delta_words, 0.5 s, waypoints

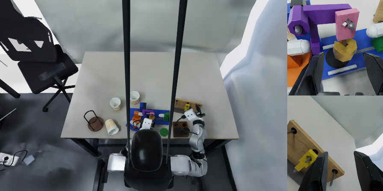R 276 867 439, 1 18 98, 72 -69 12, 31. L 25 984 405, 30 41 86, 94 3 -34, 52. Camera 1061, -1 86 51, 100 2 0

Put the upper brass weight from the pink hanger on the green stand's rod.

R open 1 L right 15 down 13 away 31 cw 1 tipright 1 open 1
